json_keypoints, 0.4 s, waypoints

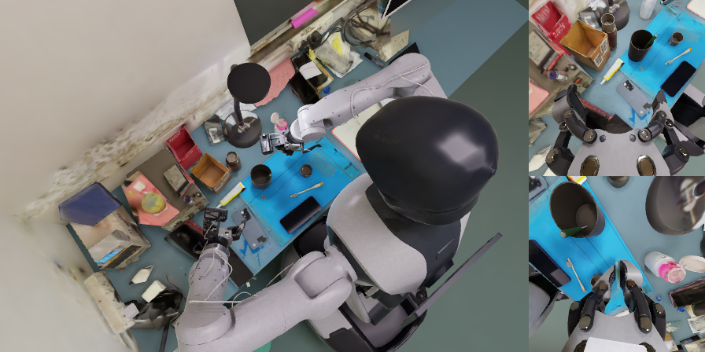R 411 -4 137, 20 29 -94, 87 -49 3, 7. L 317 320 207, 55 -56 -62, -71 -70 0, 120. Camera 113 308 1296, 21 -16 -96, -62 -78 -1
{"right": {"points": [387.3, -38.4, 249.5, 399.8, 3.0, 136.8, 422.9, -10.1, 137.6]}, "left": {"points": [251.1, 387.0, 281.4, 267.6, 270.8, 207.1, 367.1, 369.2, 207.2]}}

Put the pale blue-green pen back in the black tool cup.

{"right": {"points": [359.5, 10.3, 290.3, 399.3, 91.6, 210.9, 416.7, 81.8, 212.1]}, "left": {"points": [251.1, 387.1, 281.6, 267.5, 270.7, 207.1, 367.5, 369.6, 207.4]}}
